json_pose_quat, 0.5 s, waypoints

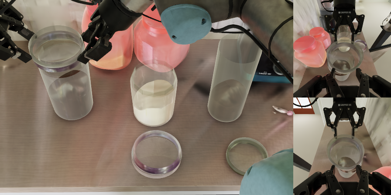R 633 139 230, -1 62 -79, 100 0 -1, 61. L 632 260 236, 0 -62 -78, -100 0 0, 60. Camera 12 0 861, 61 0 -79, -1 -100 -1
{"right": {"position": [0.633, 0.139, 0.230], "rotation": [0.233, -0.669, -0.668, -0.228], "gripper": 0.061}, "left": {"position": [0.632, 0.260, 0.236], "rotation": [0.232, 0.669, -0.666, 0.234], "gripper": 0.060}}

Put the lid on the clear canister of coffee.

{"right": {"position": [0.642, 0.143, 0.233], "rotation": [0.236, -0.666, -0.669, -0.231], "gripper": 0.060}, "left": {"position": [0.640, 0.256, 0.237], "rotation": [0.236, 0.666, -0.668, 0.235]}}
